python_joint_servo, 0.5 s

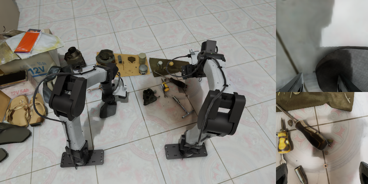R joints -16 86 71 -49 -8 -17, 352 -321 164, 46 2 -89, 6 -100 0, 87. L joints -22 110 72 -52 0 70, 312 122 19, -1 1 -100, -100 4 1, 41. Camera -165 -9 835, 53 -3 -84, -7 -100 -1
right.servo_j([-0.271, 1.498, 1.241, -0.862, -0.146, -0.292])
right.gripper.move(0.087)
left.servo_j([-0.388, 1.923, 1.250, -0.910, -0.003, 1.218])
left.gripper.move(0.041)

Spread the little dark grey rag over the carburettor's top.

right.gripper.move(0.088)
left.servo_j([-0.387, 1.923, 1.254, -0.915, 0.001, 1.223])
left.gripper.move(0.000)
